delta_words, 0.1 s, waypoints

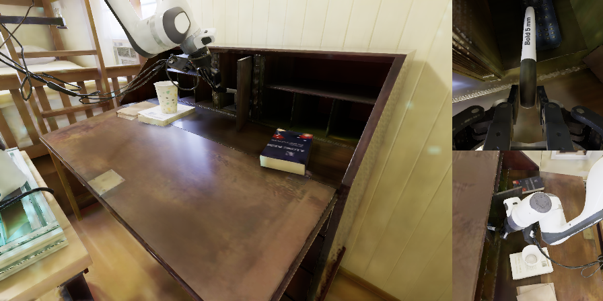R -36 185 875, 41 87 29, 56 1 -83, 19. Camera 284, 0 47 88, 100 0 0

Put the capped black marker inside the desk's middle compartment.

R right 26 down 40 away 1 tipaway 4 ccw 16 tipright 4 close 19
